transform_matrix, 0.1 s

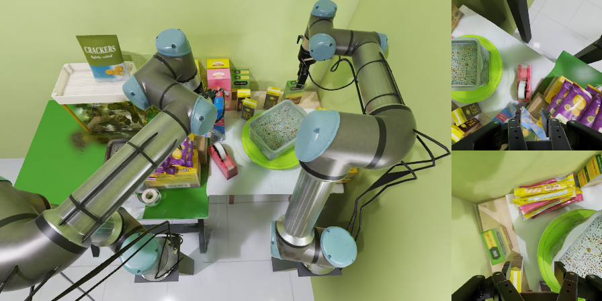R 663 -294 251, 0 0 -100, -97 25 0, 69. L 414 113 344, 4 -12 -99, -54 83 -12, 35. Camera -83 43 1013, 48 -1 -88, -3 -100 -1
right matrix: -0.254 -0.967 -0.003 0.663 -0.967 0.254 0.001 -0.294 0.000 0.003 -1.000 0.251; gripper: 0.069
left matrix: -0.838 -0.544 0.037 0.414 -0.544 0.830 -0.124 0.113 0.036 -0.124 -0.992 0.344; gripper: 0.035

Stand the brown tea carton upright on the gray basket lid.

right matrix: -0.255 -0.967 -0.003 0.667 -0.967 0.255 0.001 -0.290 0.000 0.003 -1.000 0.247; gripper: 0.070
left matrix: -0.838 -0.544 0.034 0.413 -0.544 0.830 -0.123 0.113 0.038 -0.121 -0.992 0.343
